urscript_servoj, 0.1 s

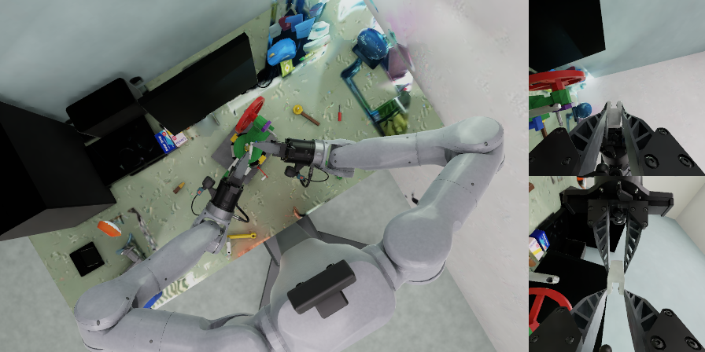R joints -37 -21 -15 -118 -43 18 -42, 363 -38 280, 60 78 17, -27 0 96, 21. L joints 7 -39 51 -118 -152 -30 -52, 346 -8 276, 53 -83 14, -27 -1 96, 20. Camera 247 5 1154, 4 -2 -100, -50 -87 0
servoj([-0.6438, -0.3736, -0.2560, -2.0570, -0.7526, 0.3151, -0.7379]) # right
rq_move(191) # right
servoj([0.1176, -0.6734, 0.8855, -2.0537, -2.6560, -0.5182, -0.9150]) # left
rq_move(194) # left

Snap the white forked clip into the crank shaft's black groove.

rq_move(153) # right
rq_move(255) # left
